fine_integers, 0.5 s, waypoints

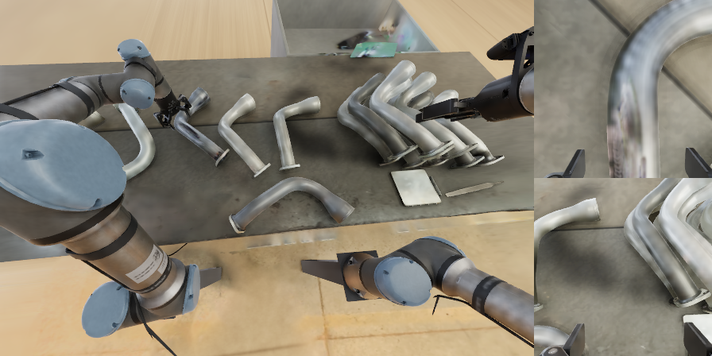R 372 -455 426, 49 -2 -87, -2 -100 1, 88. L 665 326 127, 3 -4 -100, 71 -70 5, 88. Camera 81 -3 749, 42 -6 -91, -7 -100 3
37181,-45467,42557,30208,-281,7886,8760,66534,32647,12731,28579,11913,240,8760

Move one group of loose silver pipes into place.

37182,-45467,42558,30208,-281,7886,8760,66882,32599,7292,28583,11943,264,8760
